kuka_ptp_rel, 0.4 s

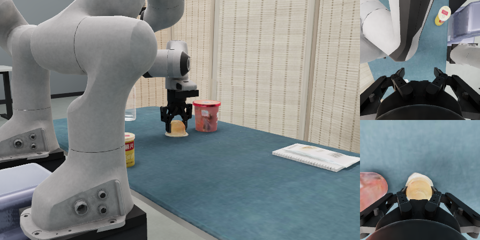R joints 31 42 10 -99 -10 140 92, 507 181 25, 0 0 -100, -100 0 0, 64. L joints -1 -40 0 -153 0 113 45, 335 248 313, 0 1 -100, -100 2 0, 85. Camera -269 -895 356, 58 79 -22, 81 -59 0

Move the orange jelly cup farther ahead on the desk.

R: PTP_REL {A1 -0.01, A2 -0.15, A3 -0.04, A4 0.05, A5 0.08, A6 -0.39, A7 -0.12}
R: GRIP(85.0)
